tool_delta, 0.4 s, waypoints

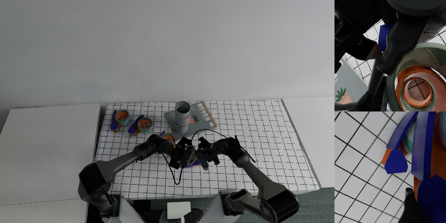R 176 910 313, -29 94 19, -54 -33 77, 42. L 94 869 288, 60 80 6, -45 40 -80, 90. Camera 1066, 0 85 52, 100 0 0

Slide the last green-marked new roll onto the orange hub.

R499501500499500501458 L482501513500507492459
